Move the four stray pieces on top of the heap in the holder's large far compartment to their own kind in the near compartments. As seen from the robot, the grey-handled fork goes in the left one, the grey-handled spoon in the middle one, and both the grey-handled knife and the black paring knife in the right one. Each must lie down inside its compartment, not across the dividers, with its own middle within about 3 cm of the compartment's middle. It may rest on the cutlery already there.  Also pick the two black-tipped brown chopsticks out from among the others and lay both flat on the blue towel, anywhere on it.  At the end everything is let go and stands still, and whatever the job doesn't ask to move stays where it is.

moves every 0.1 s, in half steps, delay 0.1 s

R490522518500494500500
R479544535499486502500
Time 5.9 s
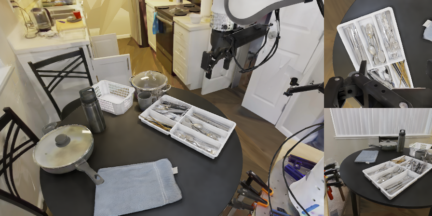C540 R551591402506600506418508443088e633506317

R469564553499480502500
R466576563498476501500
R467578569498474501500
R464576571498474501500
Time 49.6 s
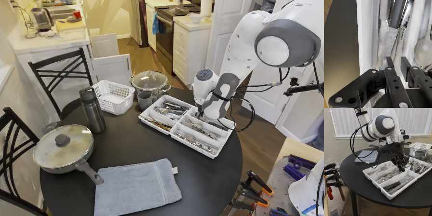C540 R552680452512594533451534420018e580536363

R417494548485480502500
R417500548485480502500
R414506549485482502500
R412512549484480499500
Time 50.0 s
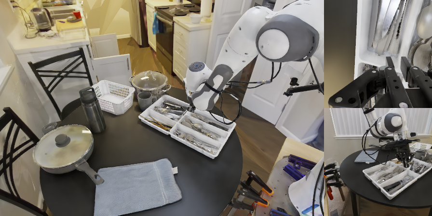C540 R541678458507595529456529415018e582539368

R410514548484480499500
R408516549483480501500
R406516549483480501500
R406518549483480501500
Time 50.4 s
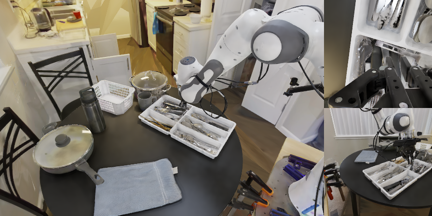C540 R529678465503597524464523410018e583545375

R408520548485480502500
R412524542485480502500
R421526535485482502500
R431526527487484502500
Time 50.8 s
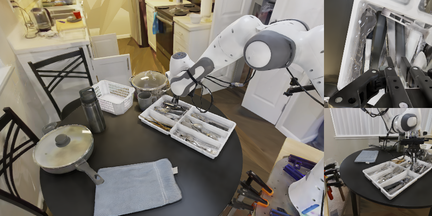C540 R518679472500598519470518406018e582554380

R442528520489488501500
R453530511492490500500
R459530504492492498500
R463528499492494498500
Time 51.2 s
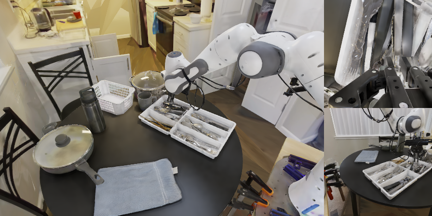C540 R512681476498598517473516405018e581562384

R466524496492494498500
R468522495494494498500
R469520493494494498500
R471520491494494498500
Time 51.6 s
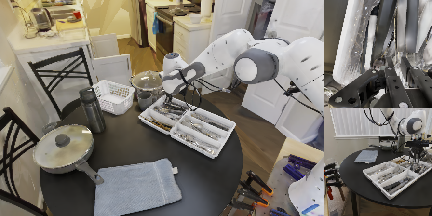C540 R510684478498599517473516405018e580567385

R474516488494494498500
R477512485494494498500
R482510482492494498500
R483508480493494496500
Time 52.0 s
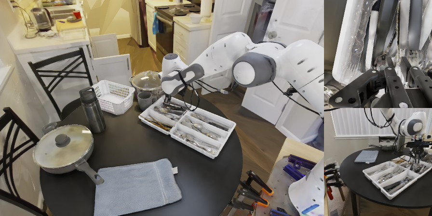C540 R509685479498599517472516405018e579570385

R485508479493494496500
R484508478495492496500
R484506483494494498500
R491506489
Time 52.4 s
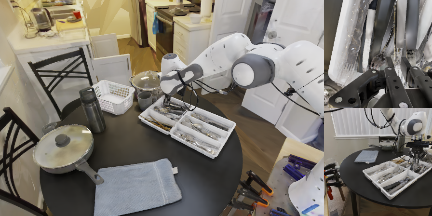C540 R507685477498599514474513404018e579571385

R497502497
R503500503
R505500504
R505498504
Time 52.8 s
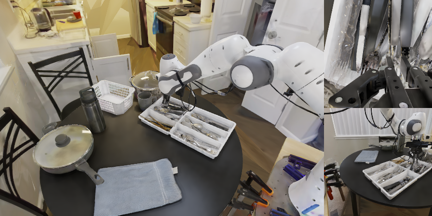C540 R506686476498599513475512404018e578572384

R505498504
hold
hold
hold
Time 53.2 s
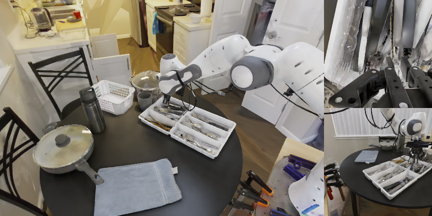C540 R507686477498599514475513404018e578572385

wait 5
R501506498489498503500
R499512496477496506500
R498524499479496506500
R496532505488498507500
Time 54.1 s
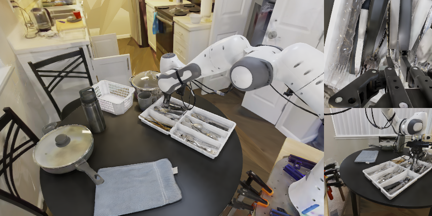C540 R507687475499600506477506403018e579575385

R496538507494498507500
R493536502496500505500
R491530502498500506500
R491522503498500506500
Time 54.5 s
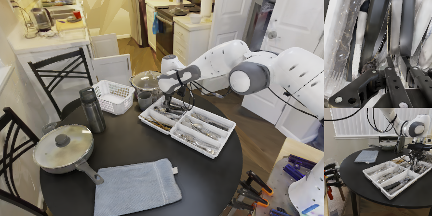C540 R508691475499600505477504403018e579579386

R491520503498500506500
R493522504498500506500
R493522502
R496522501
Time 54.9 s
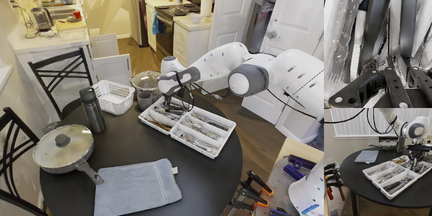C540 R508692475498600505477504403018e579580386

R496520501
R496520499
R496520499
R496520499498500506493
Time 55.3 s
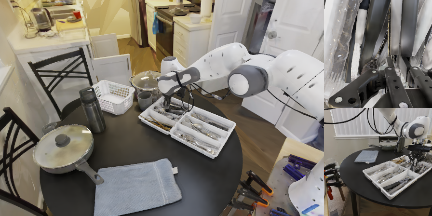C540 R507692476498600505477504403018e579581387

R497520497499500504493
R499518498499500504494
R500518500
R500516500
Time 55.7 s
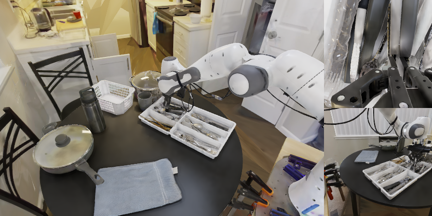C540 R507693475497600504477503403010e579581387

R500516500
R501516498
R500516500
R500516500
R500516500
R500516500
R500516500
R500516500
R500516500
R500516500499500502490
R500516500499500502490
R501516498499500502492
